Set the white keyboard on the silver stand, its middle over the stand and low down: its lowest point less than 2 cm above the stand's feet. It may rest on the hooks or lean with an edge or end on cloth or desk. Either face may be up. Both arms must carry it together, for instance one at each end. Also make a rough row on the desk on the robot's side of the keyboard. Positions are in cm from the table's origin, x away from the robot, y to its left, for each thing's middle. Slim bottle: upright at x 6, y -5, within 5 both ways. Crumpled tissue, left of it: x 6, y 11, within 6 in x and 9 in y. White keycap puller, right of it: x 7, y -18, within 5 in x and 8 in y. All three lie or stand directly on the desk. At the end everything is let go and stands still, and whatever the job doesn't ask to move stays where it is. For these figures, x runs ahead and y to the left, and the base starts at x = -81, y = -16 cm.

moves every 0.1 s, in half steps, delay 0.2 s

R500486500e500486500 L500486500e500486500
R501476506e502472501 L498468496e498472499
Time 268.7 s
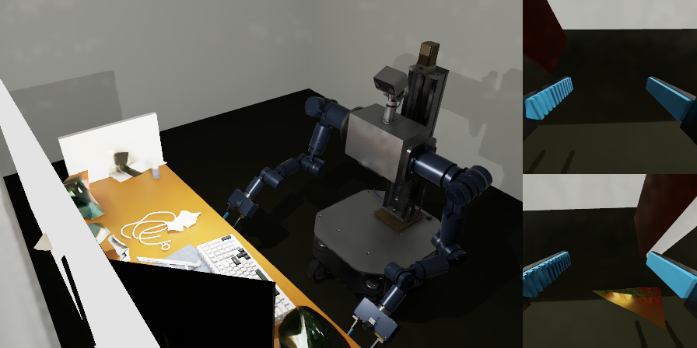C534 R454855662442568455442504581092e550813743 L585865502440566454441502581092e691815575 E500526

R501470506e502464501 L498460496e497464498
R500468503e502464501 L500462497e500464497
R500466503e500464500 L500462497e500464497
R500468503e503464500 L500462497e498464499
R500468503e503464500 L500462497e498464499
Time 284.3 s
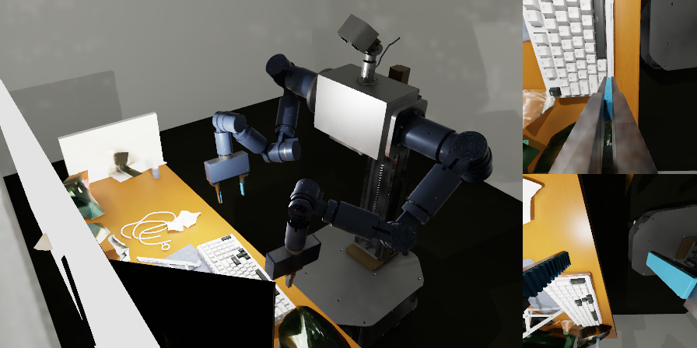C534 R467757587510598483585500552091e506726621 L518758480494599508585500553000e589697469 E478551

B520507502
B520507502
B520507503
B520508503
B520508503
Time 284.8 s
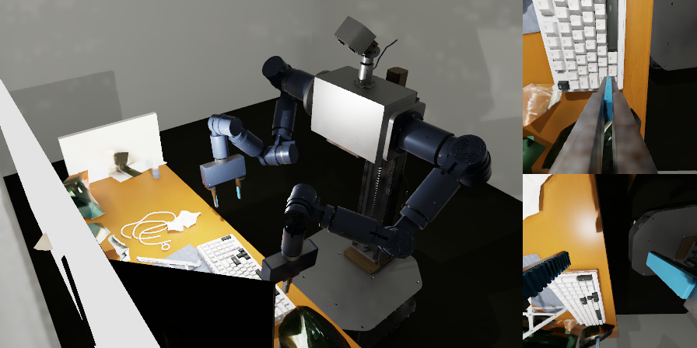C534 R464757582510598483585500553091e503726616 L515758475494599508584500554000e586697463 E478551

B520508502
B519508502
B519508502
B519508502
B520507502
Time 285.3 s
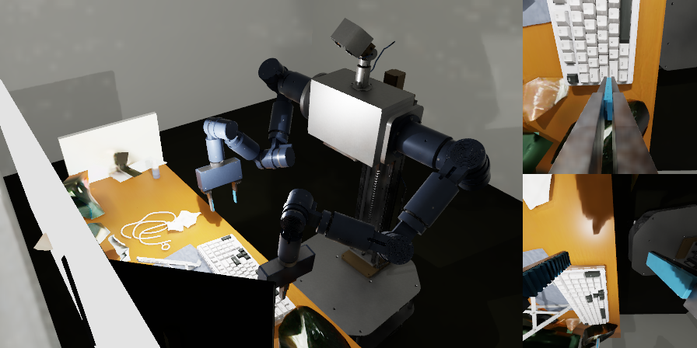C534 R461757575510598483585500553091e500726610 L513758469494599508584500554000e584697458 E478551

B520507502
B520507502
B520508502
B520508502
B520508502
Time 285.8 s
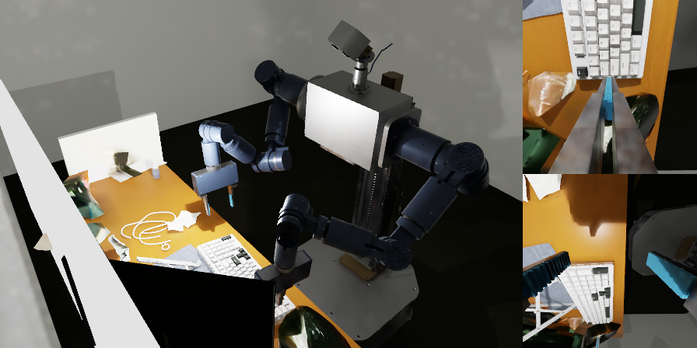C534 R458757570511598483584500554091e497726604 L510758463494599508584500555000e581697453 E478551

B520508502
B520508503
B519508503
B519507502
B519507502
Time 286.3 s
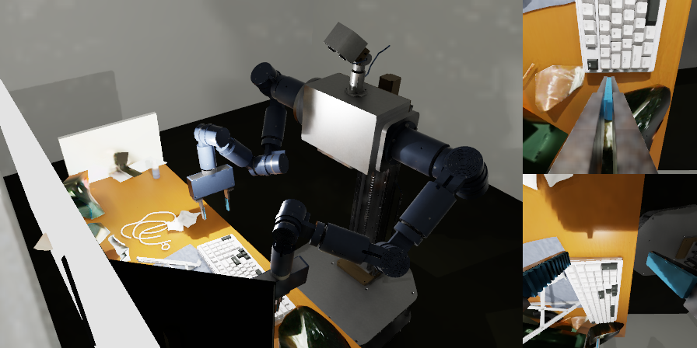C534 R455757563511598483584500554091e493726598 L508758458494599508583500555000e579697447 E478551

B520507502
B520508502
B520508502
B520508502
B515506502
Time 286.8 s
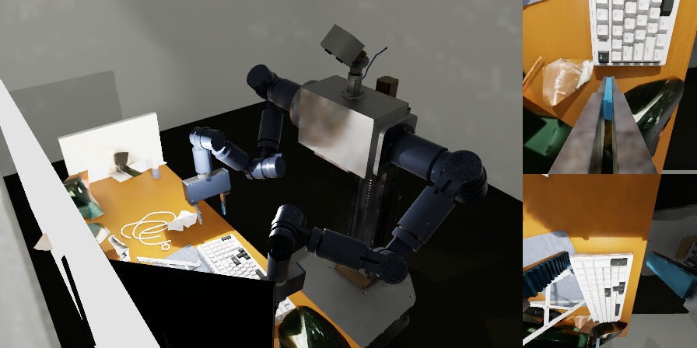C534 R452757558511598483584500554091e490726593 L505758452494599508583500555000e576697442 E478551

B510504501
B506503501
hold
hold
hold
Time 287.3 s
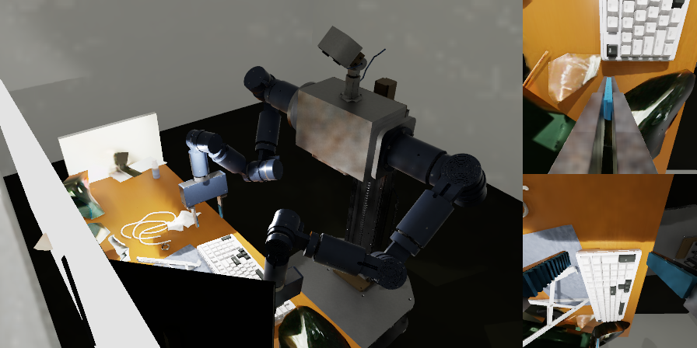C534 R450757554511598483584500555091e489727590 L504758449494599508583500556000e575697439 E478551

hold
R502520501 L496520501500502500500
R504540499498498499500 L493540502500504500500
R504546501 L495546502
R502546501e503524535 L499546502
R502546501e499524540 L499546502
R502546501 L499546502e502526520
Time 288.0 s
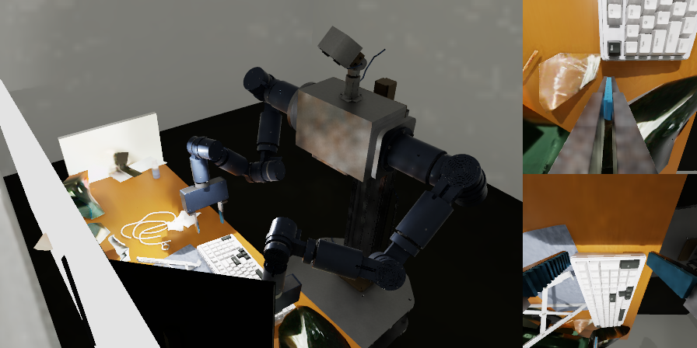C534 R451766554511598482583501555091e491730593 L503767449494599509584500554000e575700441 E478551

R503544499 L499544502e501526522
R503544499 L499544504
R505526493e496512524 L495526509
R508510488e489508519 L490510516
R508502488 L490502516
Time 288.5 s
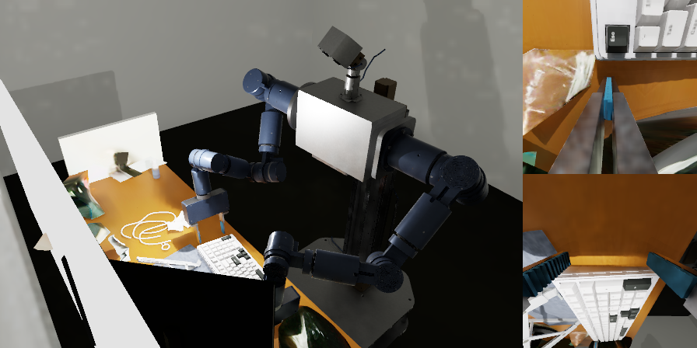C534 R452777553511598482583500555091e492734600 L503777450495599509584500554000e575705444 E478551

R508498488 L492498512
R505498493 L495496507
Re493502508
Re493502508
hold
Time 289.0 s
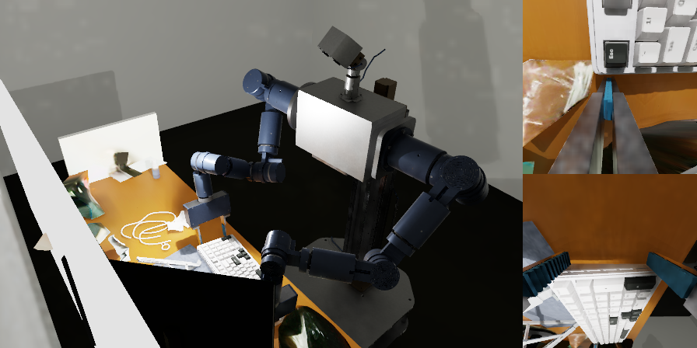C534 R453777551511598483583500555091e491735601 L501778451495600508584500554000e574705446 E478551

hold
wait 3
R501494498 L497494503
R501490498e484502509 L497490503
R496492505e480504516 L494492511
R492496512 L490496518
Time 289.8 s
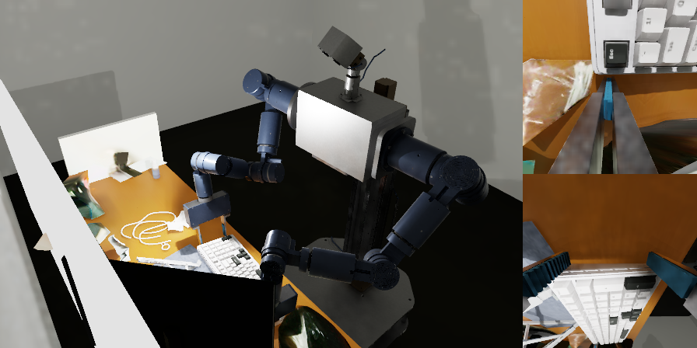C534 R453776551511598484584500555091e490735602 L501777451495600508584500554000e574705447 E478551

R492498512 L490498518
R496500505 L492498512e491504518
R496500505 L492498512e491506518
R495498507e483504517 L493498514
R495498507e480504521 L493498514
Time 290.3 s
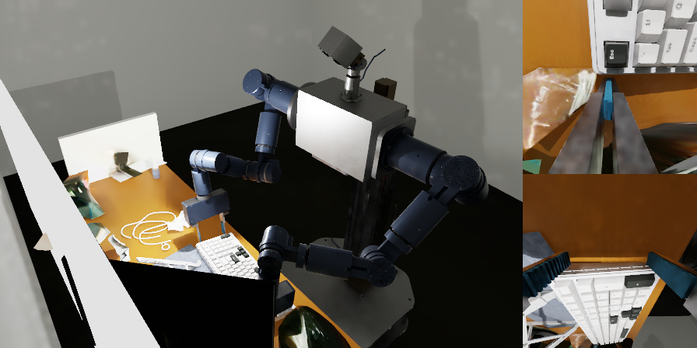C534 R451776554511598484584500555091e486736605 L499776454495600507584500555000e572705449 E478551

R495500507 L492500512
R496498505 L492500512
R496498505 L493498513
R497498503 L493496513
R497498503 L492498510
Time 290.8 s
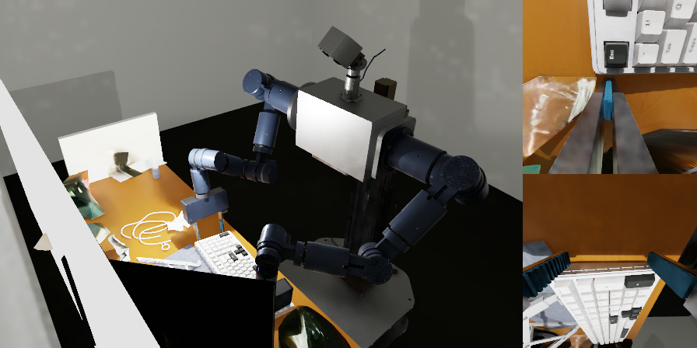C534 R450776556511598484584500555091e484737608 L498777456495600507584500555000e571705451 E478551

R497500501 L493498508
R497500501e489502513 L495498509
R499498502e489502513 L495498509
L495498507
R500500500 L496500505
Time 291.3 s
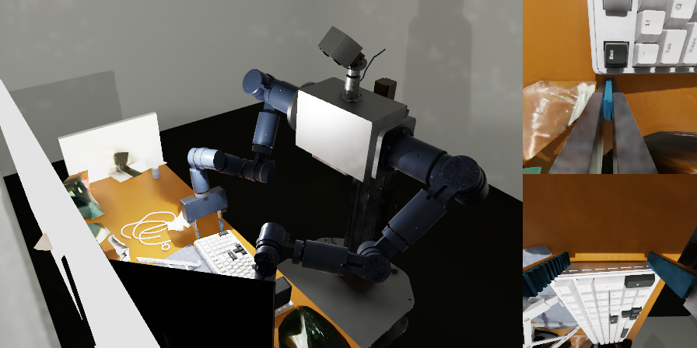C534 R449776558511598484584499555091e483737609 L498777458496600507584500555000e570705452 E478551

R498500499 L495500507
R498500499 L495500509
R498500499 L495500509
R500500500 L495500507
R499500502 L495500507
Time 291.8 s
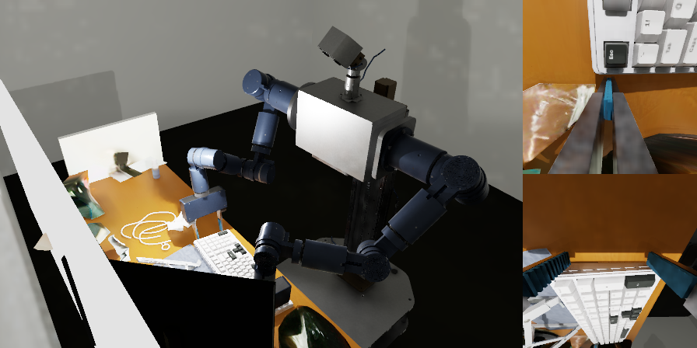C534 R449776558511598484583499555091e482737610 L498777458496600507584500555000e570704452 E478551

R497500501 L495500509
R498500499e490502511 L495500509
R498502499e489502513 L495500507
L496498505
L496498505
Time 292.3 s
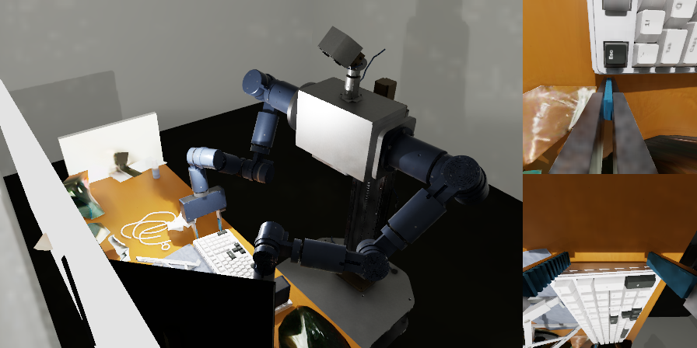C534 R448777558511598484583500555091e481737611 L497777459495600507584500555000e569704453 E478551

R501498496 L496498505e497504509
R501498496 L499498504
L499498504
L497498503
L496498505
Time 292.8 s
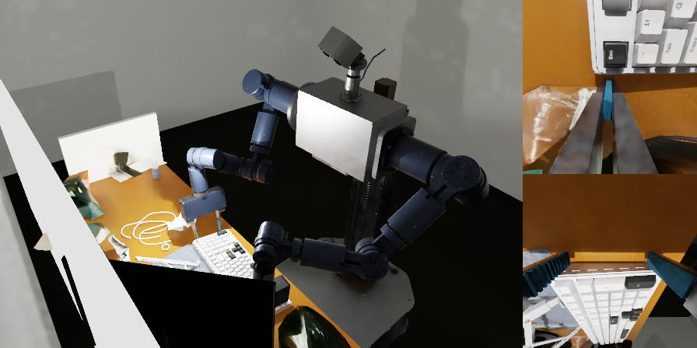C534 R448777558511598484583500555091e480737612 L497777459495600507583500555000e569705454 E478551

L498498506
L499500504
L499498504
L498498506
L496498505
L497498503
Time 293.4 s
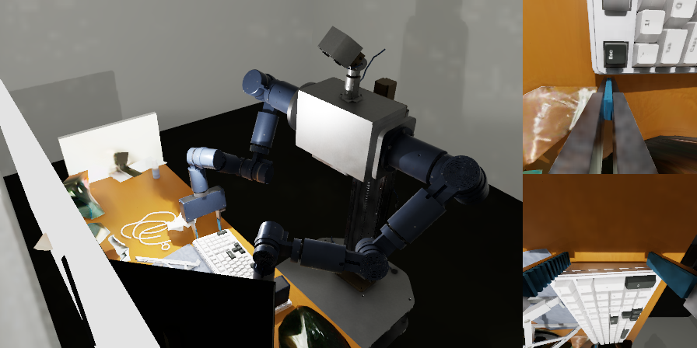C534 R448777558511598484583500555091e480737612 L497777459495600507584500555000e569705454 E478551

L497498503
L499500504
R499500504 L503498497
R494502511 L508498488
R495502507 L516500497504500501540
L523500508504500501540
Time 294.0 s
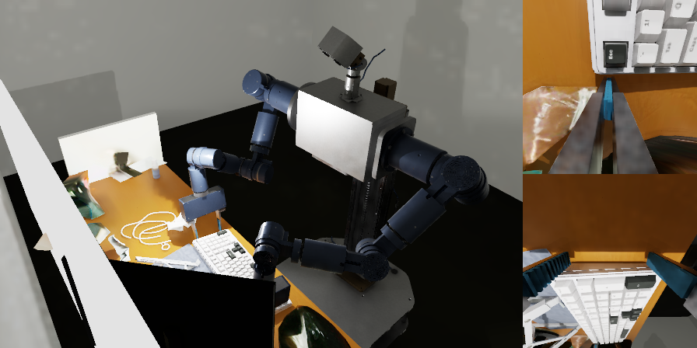C534 R448777559511598483583500556091e480738612 L497777459494600508584500555000e571706453 E478551

L525502513504500501540
L525502513505500504540
L525502513505500504540
L525504513504500501521
L522502514504500501505
